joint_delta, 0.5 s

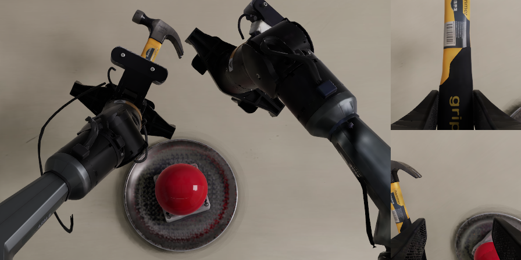R joints 24 113 -101 1 62 70, 406 -46 198, 30 21 -93, -57 -75 -35, 61. L joints -36 110 -71 36 36 -35, 406 107 123, 56 6 -83, -36 -88 -30, 30. Camera 94 2 877, 32 -1 -95, -2 -100 0

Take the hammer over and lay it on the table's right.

R479505482527489453501 L398492481578523462470
